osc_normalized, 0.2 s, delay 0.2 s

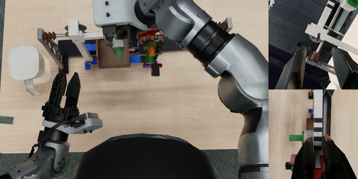R 335 53 237, -3 48 -88, 99 10 2, 11. L 246 155 221, 98 -18 9, 0 -40 -91, 35. Camera 109 20 821, 18 0 -98, 2 -100 0

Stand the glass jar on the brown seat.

[0.005, -0.001, 0.003, 0.000, 0.000, 0.000, 1.00, -0.021, 0.063, -0.004, -0.132, 0.104, 0.145, 0.11]
